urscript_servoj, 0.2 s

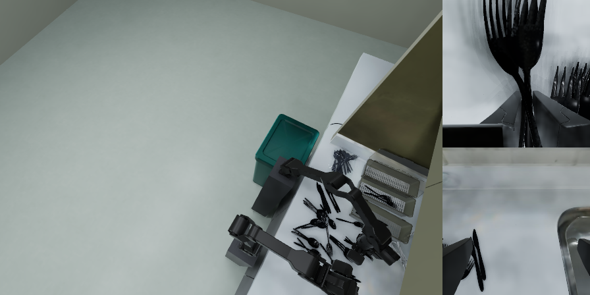R joints -1 70 75 -44 0 0, 353 -229 282, 78 -1 -63, -1 -100 0, 85. L joints -23 132 111 -59 -3 -14, 447 39 29, 16 -2 -99, -16 -99 -1, 7. Camera -63 -363 1263, -23 37 -90, 85 52 0
servoj([-0.0105, 1.2158, 1.3005, -0.7674, 0.0028, -0.0066]) # right
rq_move(2) # right
servoj([-0.4087, 2.3039, 1.9290, -1.0371, -0.0483, -0.2417]) # left
rq_move(233) # left

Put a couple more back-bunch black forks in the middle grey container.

servoj([-0.4125, 2.2941, 2.0592, -1.1737, -0.0495, -0.2385]) # left
rq_move(255) # left
